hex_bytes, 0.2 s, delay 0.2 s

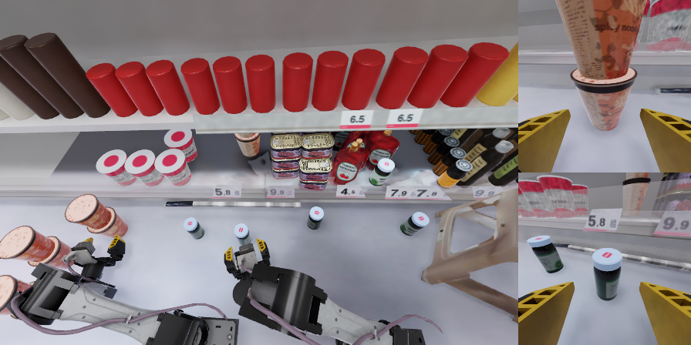R -109 745 221, -27 17 95, 96 0 27, 83. L -621 756 261, -9 6 99, 100 0 9, 93. Camera 700, -7 82 57, 100 8 0

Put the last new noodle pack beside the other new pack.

8028028E28047ED7F31D68077F98C68097FA7FC000
